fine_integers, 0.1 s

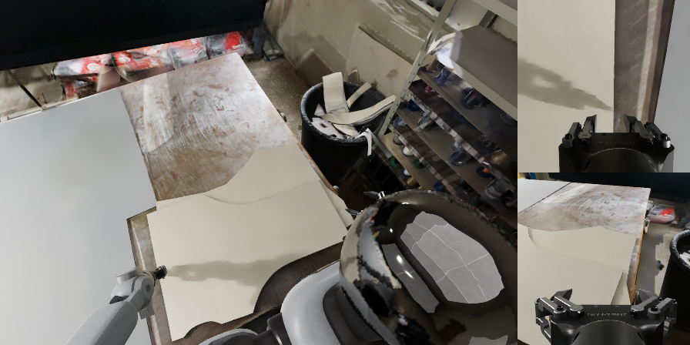R 298 -336 181, 78 24 -58, 28 -96 -1, 102. L 406 406 45, 43 -7 -90, 8 100 -4, 42. Camera 0 189 1119, 50 -23 -84, -42 -91 0
29821,-33571,18051,-26471,-3773,-13629,10180,40625,40645,4475,962,26891,-842,4239

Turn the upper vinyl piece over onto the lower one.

29821,-33571,18051,-26471,-3773,-13629,10180,40574,40955,3791,968,26929,-778,4172
